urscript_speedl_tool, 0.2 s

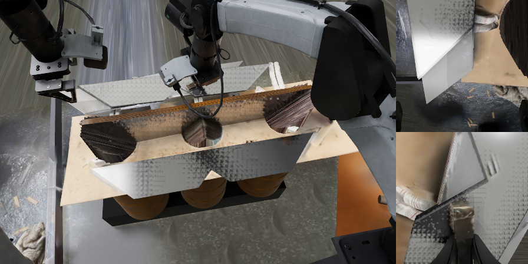R -10 470 477, -13 96 24, -47 -28 84, 14. L -284 377 397, -3 98 18, 19 18 -97, 98. Camera 532, -2 83 56, 100 2 0

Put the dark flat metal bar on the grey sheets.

speedl(in_tool([0.001, 0.003, -0.006, -0.02, 0.00, 0.00]), a=5) # right
rq_move(229) # right
speedl(in_tool([0.000, 0.000, 0.000, 0.00, 0.00, 0.00]), a=5) # left
rq_move(0) # left
